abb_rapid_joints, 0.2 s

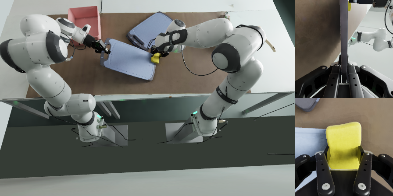R joints 33 5 0 -137 34 152 13, 432 -81 37, 3 35 -94, -12 -93 -35, 51. L joints 1 4 2 -130 -52 88 46, 399 249 148, -36 -84 -41, -7 -41 91, 8. Camera -289 23 1041, 36 -2 -93, -4 -100 1
T_ROB_R: MoveAbsJ [33.3,5.0,-0.2,-137.5,33.9,151.7,12.8], vmax, fine, tool0;
T_ROB_R: g_MoveTo 51.3;
T_ROB_L: MoveAbsJ [0.6,3.8,2.4,-130.2,-52.1,87.9,46.3], vmax, fine, tool0;
T_ROB_L: g_MoveTo 8.0;

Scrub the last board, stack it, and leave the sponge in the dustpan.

T_ROB_R: MoveAbsJ [33.7,4.8,0.1,-137.3,35.3,153.0,14.0], vmax, fine, tool0;
T_ROB_R: g_MoveTo 11.5;
T_ROB_L: MoveAbsJ [0.8,6.3,2.6,-128.9,-52.6,87.9,47.6], vmax, fine, tool0;
T_ROB_L: g_MoveTo 0.3;
